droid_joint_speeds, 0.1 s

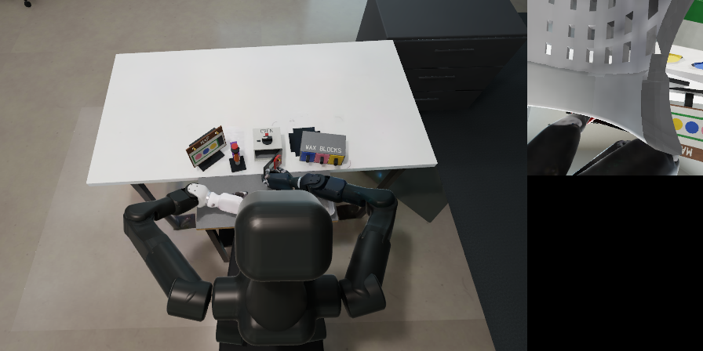R joints -64 -35 83 6 -102 -2 -14, 501 -8 70, 85 28 -44, -39 91 -18, 60, tips 0 84 170, 0 159 180, -12 94 122, -29 102 125, -46 106 121. L joints -59 46 -90 10 101 16 60, 386 75 70, 62 -69 -37, -75 -67 -1, 57, tips -3 95 159, -3 173 161, 11 110 106, 31 106 108, 49 108 108. Camera -92 20 1174, 46 0 -89, -2 -100 -1

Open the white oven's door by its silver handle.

[0.10, 0.41, -0.20, -0.26, 0.24, -0.09, 1.50, 0.30, 0.000, 0.000, 0.000, 0.000, 0.000, 0.000, 0.000, 0.000, 0.000, 0.000, 0.000, 0.000, 0.000, 0.000, 0.000, 0.00, 0.00, 0.00, 0.00, 0.00, 0.00, 0.00, 0.31, 0.000, 0.000, 0.000, 0.000, 0.000, 0.000, 0.000, 0.000, 0.000, 0.000, 0.000, 0.000, 0.000, 0.000, 0.000]
